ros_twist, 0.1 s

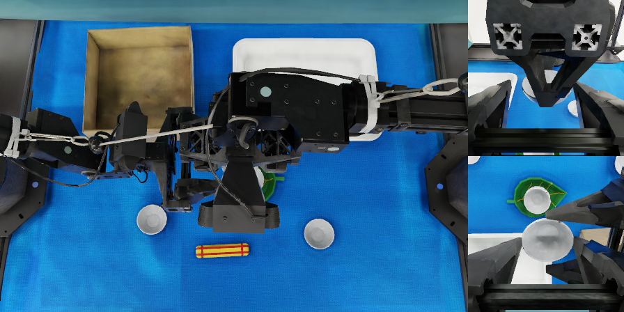R -2 -2 218, 0 0 -100, 1 100 0, 55. L 2 9 207, 2 -100 -1, -100 -2 1, 67. Camera -167 5 798, 28 0 -96, 2 -100 0

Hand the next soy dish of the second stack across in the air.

right_twist: {linear: {x: -0.001, y: 0.004, z: 0.004}, angular: {x: 0.00, y: 0.00, z: 0.00}}
right_gripper: {position: 0.014}
left_twist: {linear: {x: -0.003, y: -0.026, z: 0.003}, angular: {x: 0.00, y: 0.00, z: 0.00}}
left_gripper: {position: 0.068}
